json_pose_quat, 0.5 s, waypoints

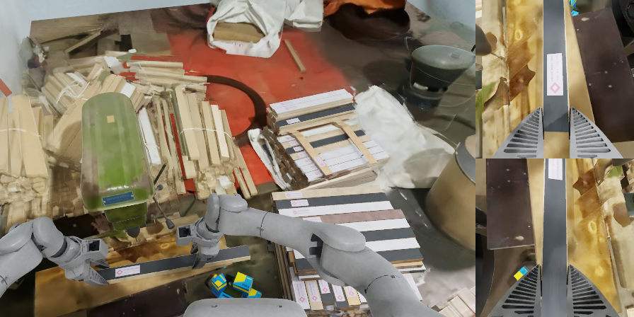R 506 121 292, 9 28 -96, 97 19 14, 44. L 452 403 291, 17 -24 -96, -98 -18 -13, 45. Camera -95 23 1355, 71 -3 -70, -1 -100 3
{"right": {"position": [0.506, 0.121, 0.292], "rotation": [0.055, -0.623, -0.768, -0.137], "gripper": 0.044}, "left": {"position": [0.452, 0.403, 0.291], "rotation": [0.035, 0.753, -0.641, 0.146], "gripper": 0.045}}

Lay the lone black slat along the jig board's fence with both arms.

{"right": {"position": [0.505, 0.125, 0.291], "rotation": [0.055, -0.621, -0.770, -0.137], "gripper": 0.000}, "left": {"position": [0.454, 0.409, 0.291], "rotation": [0.032, 0.754, -0.640, 0.145], "gripper": 0.000}}
